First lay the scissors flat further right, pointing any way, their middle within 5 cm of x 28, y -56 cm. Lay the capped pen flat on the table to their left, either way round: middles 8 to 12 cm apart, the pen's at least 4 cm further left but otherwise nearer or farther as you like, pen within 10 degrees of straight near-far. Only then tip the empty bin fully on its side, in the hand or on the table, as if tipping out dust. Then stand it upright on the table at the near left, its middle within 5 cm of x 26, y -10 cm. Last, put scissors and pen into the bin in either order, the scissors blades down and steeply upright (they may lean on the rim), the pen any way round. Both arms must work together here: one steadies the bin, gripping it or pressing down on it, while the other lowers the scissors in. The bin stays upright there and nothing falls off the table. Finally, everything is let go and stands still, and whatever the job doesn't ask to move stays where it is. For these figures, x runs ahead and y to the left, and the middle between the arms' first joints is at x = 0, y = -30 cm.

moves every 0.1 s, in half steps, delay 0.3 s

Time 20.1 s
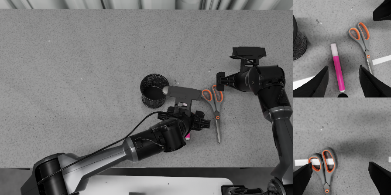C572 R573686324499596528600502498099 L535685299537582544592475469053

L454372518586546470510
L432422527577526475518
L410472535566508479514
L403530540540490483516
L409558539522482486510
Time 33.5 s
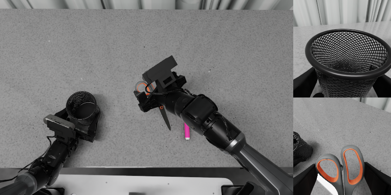C572 R500666313447569549576513564078 L455698306536525590593501463085

R358324474551474565490 L500498500500500500460
R389336478544480558490
R418346481537486551490
R457370487527492540490
R485384492522498535490
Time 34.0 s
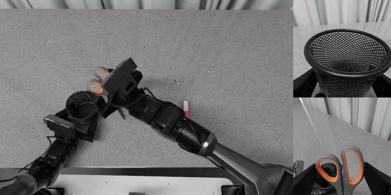C572 R469650309422541548558514580078 L455698306536525590593501463084

R499392494519500531490
R503394493519500529490
R503396493519498527490
R503396493519498527490
R503408493518498525490
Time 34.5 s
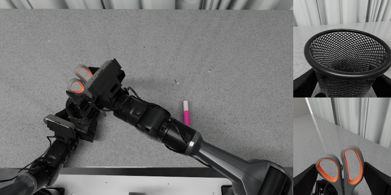C572 R461646308418532547553515583078 L455698306536525590593501463084

R505428495513500520490
R505456495508500513490
R502482498503500506490
hold
R498504500
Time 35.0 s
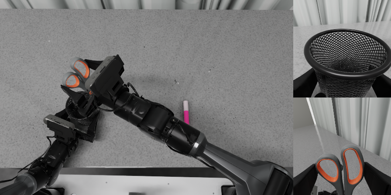C572 R461635307415519549551514585078 L455698306536525590593501463084

R498504500
R498504500
R500504502
R500504502
R500504502
